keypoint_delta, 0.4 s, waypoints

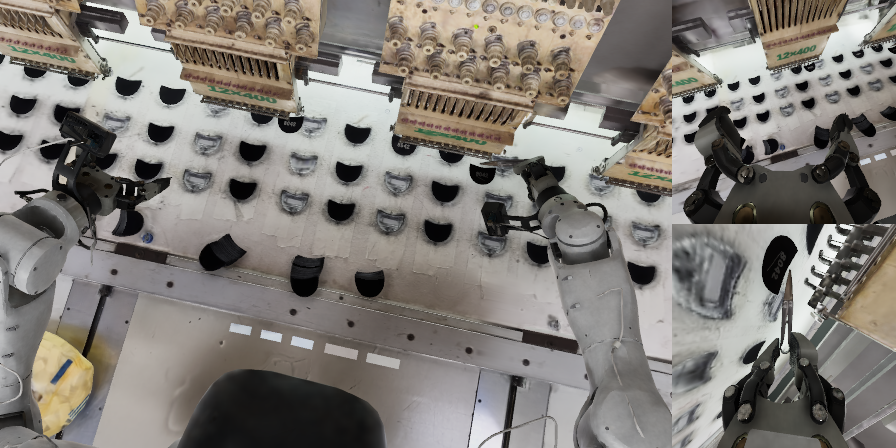R 370 1139 430, -15 61 78, -38 -76 53, 13. L -321 928 360, 38 56 74, 89 1 -46, 120. Camera 1194, 0 96 27, 100 0 0

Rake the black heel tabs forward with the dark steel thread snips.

R499500492497492507506512493
